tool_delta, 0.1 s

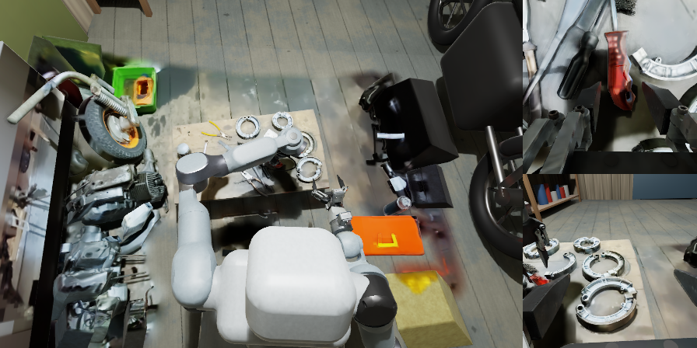R 269 1045 373, -13 24 96, 99 -1 13, 101. L 64 1143 493, -14 97 17, 53 -7 85, 42. Camera 1208, 0 94 34, 100 0 0

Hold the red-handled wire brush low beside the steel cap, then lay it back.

L493500499501500498501
